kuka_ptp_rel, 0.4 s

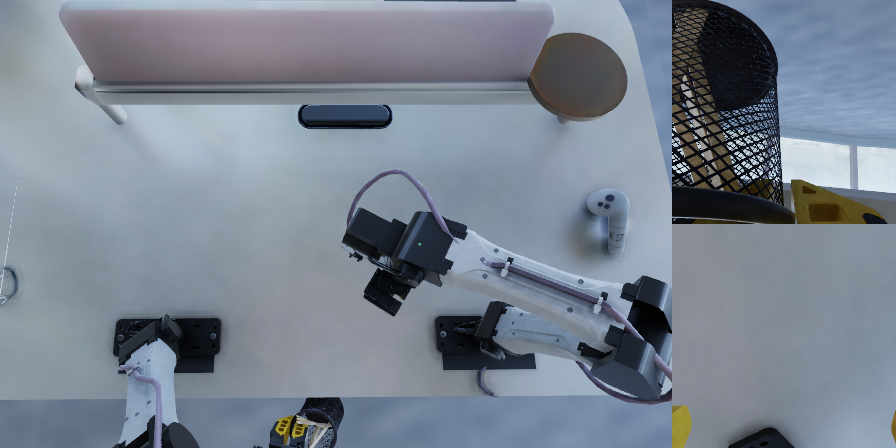R joints 61 79 58 -70 2 4, 109 -124 103, 2 -3 -100, 84 -54 3, 93. L joints -143 129 76 -68 -35 37, -161 66 -19, 68 -20 -71, 20 98 -9, 7. Camera 2 -2 846, 26 -2 -97, -1 -100 1

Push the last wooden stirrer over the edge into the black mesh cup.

R: PTP_REL {A1 -25.60, A2 5.16, A3 8.85, A4 -2.79, A5 1.24, A6 -17.52}
R: GRIP(93.7)
L: PTP_REL {A1 4.17, A2 -16.35, A3 8.88, A4 -13.15, A5 8.09, A6 9.81}
L: GRIP(0.0)
